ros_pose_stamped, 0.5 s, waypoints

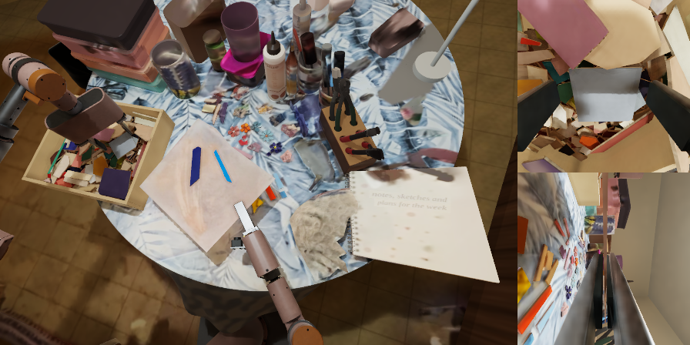R 447 -69 107, 85 52 0, 0 0 100, 2. L 625 320 83, 0 1 -100, 64 -77 -1, 77. Camera 330 -190 734, 31 13 -94, 9 -99 -11
right_pose: {position: {x: 0.4467, y: -0.0685, z: 0.1065}, orientation: {x: 0.346, y: 0.618, z: 0.617, w: 0.343}}
right_gripper: {position: 0.0021}
left_pose: {position: {x: 0.6246, y: 0.3197, z: 0.0834}, orientation: {x: -0.940, y: -0.340, z: 0.001, w: 0.004}}
left_gripper: {position: 0.0768}

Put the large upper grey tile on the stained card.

right_pose: {position: {x: 0.4467, y: -0.0685, z: 0.1066}, orientation: {x: 0.347, y: 0.618, z: 0.616, w: 0.342}}
right_gripper: {position: 0.0000}
left_pose: {position: {x: 0.6234, y: 0.3155, z: 0.0659}, orientation: {x: -0.942, y: -0.337, z: 0.004, w: 0.006}}
left_gripper: {position: 0.0745}
